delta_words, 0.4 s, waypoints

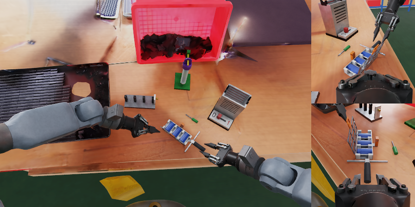R 210 878 211, -56 70 44, 61 -1 79, 36. L 20 838 269, 82 58 -5, -6 0 -100, 0. Camera 901, 1 90 43, 100 -1 0

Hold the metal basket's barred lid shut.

R left 5 down 10 away 2 tipaway 0 open 1 L right 0 tipaway 0
